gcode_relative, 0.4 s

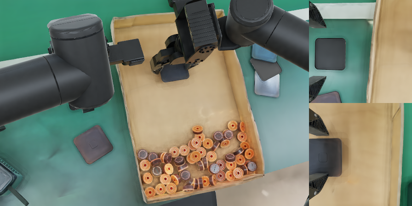R 430 0 37, 1 0 -100, 17 -98 0, 74. L 372 231 41, 0 0 -100, -97 -25 0, 91. Camera 146 216 859, 22 -19 -96, -5 -98 18

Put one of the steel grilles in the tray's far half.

T1 G91 G1 X1.1 Y0.4 Z-19.4 A0.0 B0.0 C0.0 S62.4
T2 G91 G1 X-1.4 Y-1.1 Z-31.1 A0.0 B0.1 C-0.4 S89.0
